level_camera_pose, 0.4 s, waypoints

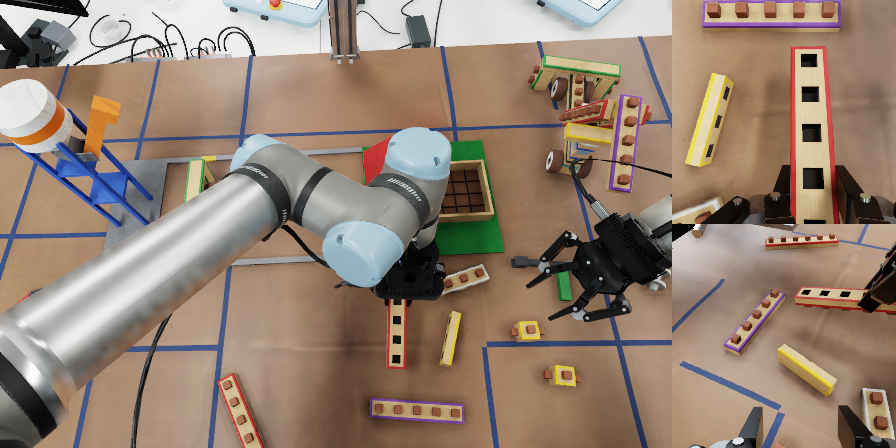R 285 675 166, -66 68 -32, -42 1 91, 51. L 67 731 186, -3 95 -32, -100 -1 5, 31. Camera 828, -5 91 41, 100 5 0
R571669291434568468458501591051 L517683296497595468400499505031

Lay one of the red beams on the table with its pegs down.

R575676290433571478471501596051 L517688297499589455400500502000
